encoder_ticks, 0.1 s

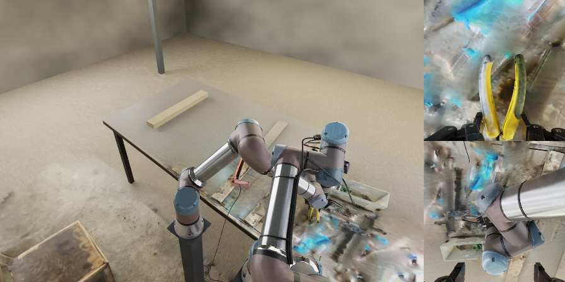R joints -71 -53 -113 -77 81 16, 373 -261 477, 49 0 -87, -2 100 -1, 88. L joints 37 -48 86 -127 -90 -75, 527 -263 36, 0 0 -100, -39 92 0, 48. Camera -516 -347 1220, 62 48 -62, 61 -79 0
1240,1448,763,1176,2974,2231,88,2474,1503,3026,598,1020,1197,48

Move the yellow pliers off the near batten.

1240,1448,763,1176,2974,2231,88,2473,1506,3027,594,1020,1197,9
